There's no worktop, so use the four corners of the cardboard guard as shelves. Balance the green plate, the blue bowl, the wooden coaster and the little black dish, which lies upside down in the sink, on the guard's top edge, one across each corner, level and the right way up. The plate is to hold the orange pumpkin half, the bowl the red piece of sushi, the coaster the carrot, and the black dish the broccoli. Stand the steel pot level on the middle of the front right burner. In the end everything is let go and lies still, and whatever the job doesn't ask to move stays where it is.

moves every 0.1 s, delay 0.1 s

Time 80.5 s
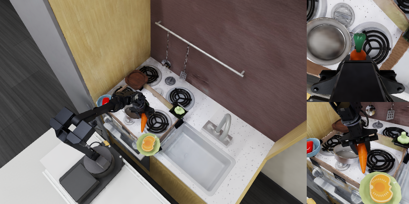C558 R496701359520598503403519514026

R487481554496499506490
R483493560495499508490
R483498560494499508490
R483502560493498508490
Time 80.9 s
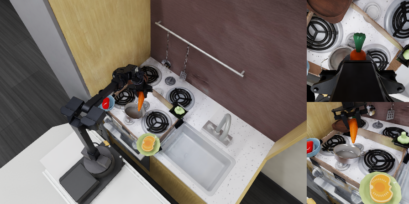C558 R492693379512599497402512513026

R483503560494498508490
R485507553495499508490
R486509547495500507490
R490511532497500504490
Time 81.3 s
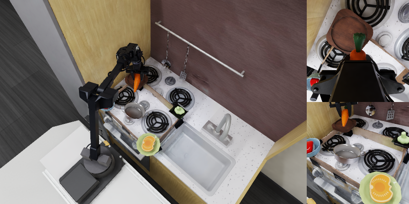C558 R487694401502599489401503512026

R493513521499499503490
R495508509
R498501504
R497498501
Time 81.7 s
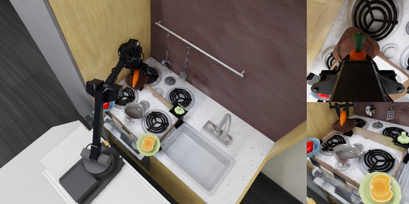C558 R486698408499599486401501512026

R497497501
R497498501
R497497501
R498497501
R499498501
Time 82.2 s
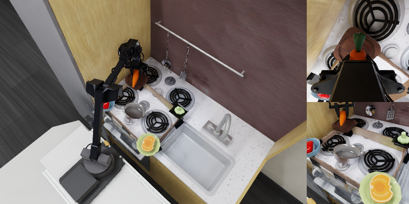C558 R485698408498599486401500512026

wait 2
R501507500499500499490
R503516499498500498490
R503516499
R501514500
R501511499
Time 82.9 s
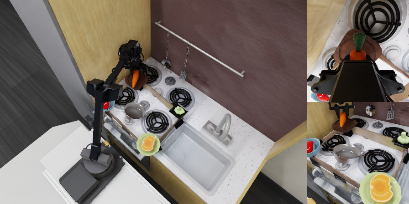C558 R485700408498599486401500512026

R501509499
R501507499499500500515
R501505499499500500515
R501504499500500499511
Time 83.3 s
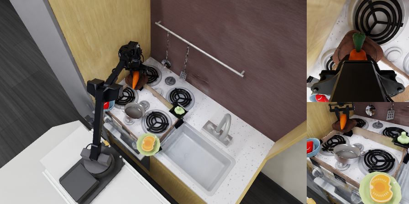C558 R485702408498599486401500512029

R501504499
R501503500
R501502499
R501501499
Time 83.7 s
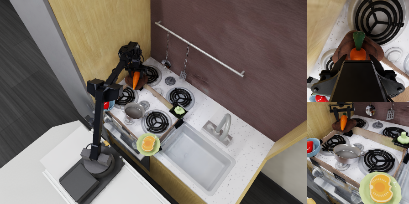C558 R485702408498599486401500512040

hold
hold
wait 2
R500487502
R501475504
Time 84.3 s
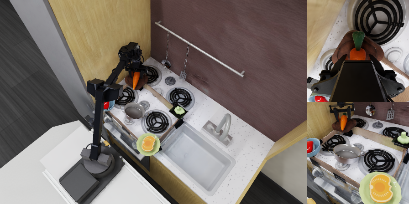C558 R485703408498599486401500512040

R501469500501497501500
R500468496502494501500
R498476477503486504492
R497479462507479506492
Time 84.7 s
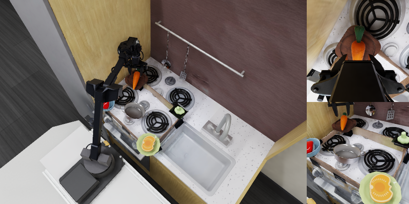C558 R485695406498599484400499505039

R496486449507476506487
R495490445507475506491
R494493445507474506495
R494494446506474506500
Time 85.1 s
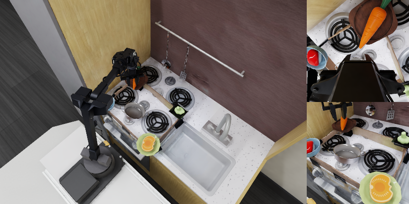C558 R481691388495599490406492467025

R494499446506475506500
R494502448507476506500
R495511458505482504500
R497519470504489503500
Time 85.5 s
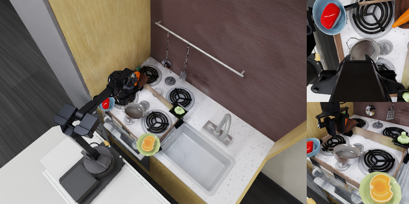C558 R479692369490599493425487435025

R498520482502494502500
R499516489501498502500
R500508496
R500502498
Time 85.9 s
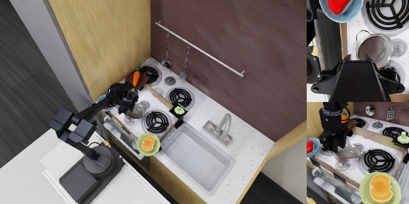C558 R478700360488599494433487427025

hold
hold
hold
hold
R498508501500499500500
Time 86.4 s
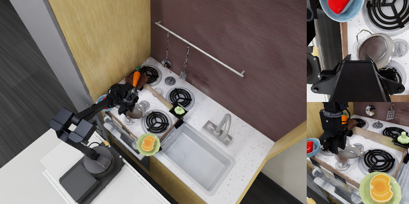C558 R478700360487599494433487427025

R496516501
R495517499
R496515498
R497513499
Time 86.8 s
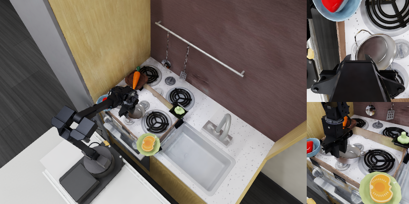C558 R478704360488599496432489428025

R496512499
R497507500
R498503499
R498501500500498501492
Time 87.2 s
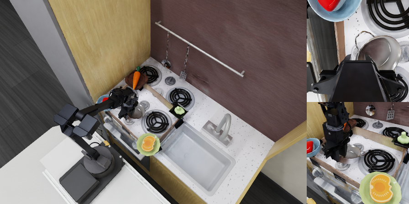C558 R477708359488599496432488428025

R499501501500498500492
R499501500499500500486
R499501500499500500488
R499501500500499500491
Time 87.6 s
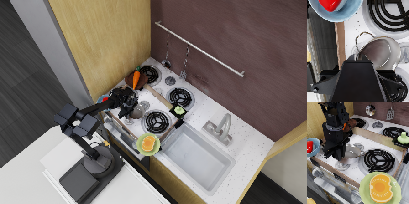C558 R477708360487599496433488427010

R500500501500499500494
R500500501500500500495
R500500501500500500495
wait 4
R501489501
R503477502500501499495
R514474495503504495495
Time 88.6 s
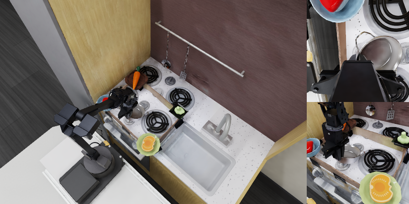C558 R476708359486599494433486427006

R526475491507506490495
R539484483508508487495
R547491477509511484495
R544500478508511486495
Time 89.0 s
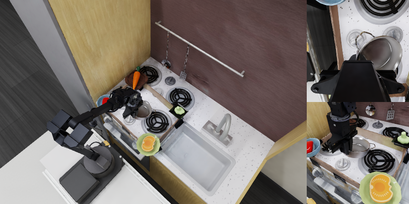C558 R486701356499600502428500431006

R536505479506509489495
R523510485504506493495
R512513490502504497495
R504508494
